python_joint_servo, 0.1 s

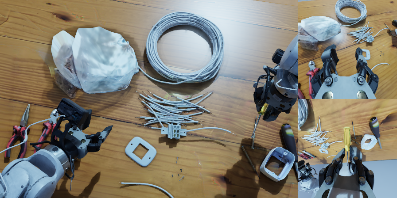R joints 25 -76 -65 -54 77 28 60, 518 -224 151, -9 9 -99, -33 -94 -5, 13. L joints 97 -51 -73 -115 51 3 -24, 421 190 123, 77 -41 -48, -40 -91 13, 54. Camera 188 19 1029, 33 6 -94, 16 -99 0
right.servo_j([0.431, -1.329, -1.126, -0.938, 1.336, 0.486, 1.048])
right.gripper.move(0.013)
left.servo_j([1.691, -0.893, -1.280, -2.013, 0.885, 0.048, -0.415])
left.gripper.move(0.054)

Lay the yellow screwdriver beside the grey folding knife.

right.servo_j([0.452, -1.301, -1.092, -0.926, 1.396, 0.506, 1.137])
right.gripper.move(0.000)
left.servo_j([1.698, -0.895, -1.272, -1.969, 0.909, -0.077, -0.245])
left.gripper.move(0.055)
